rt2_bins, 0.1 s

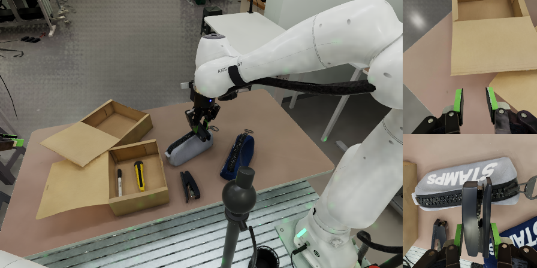R 416 -103 140, -2 13 -99, 24 -96 -13, 37. L 462 505 208, 49 -51 -70, -72 -69 0, 31. Camera -216 87 741, 69 -21 -69, -29 -96 0

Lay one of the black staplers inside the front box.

0 120 149 128 129 128 124 254 128 128 128 128 128 128 163
